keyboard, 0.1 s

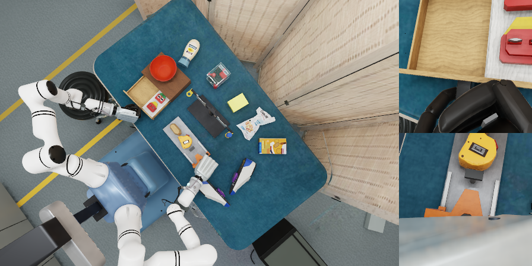R 4 1128 -101, -37 88 29, 63 1 78, 18, tips -30 85 133, -35 118 132, -29 80 72, -46 83 66, -64 89 60. L -356 1198 191, 11 87 48, 77 23 -59, 15, tips 33 86 131, 38 117 130, 32 81 71, 49 85 65, 65 90 57. Camera 1235, -1 100 4, 100 1 0

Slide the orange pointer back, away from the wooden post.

R> a1 w1 x18 L> x15
